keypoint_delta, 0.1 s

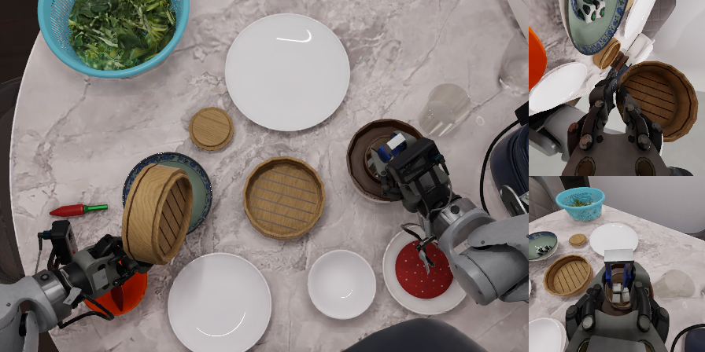R 188 996 274, -54 31 78, 81 -4 58, 34. L -178 1002 126, 74 41 53, -1 -78 63, 5. Camera 1153, 0 98 22, 100 0 0

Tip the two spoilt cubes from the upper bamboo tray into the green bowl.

R500500500488502490513501508 L500500500500504497500496503
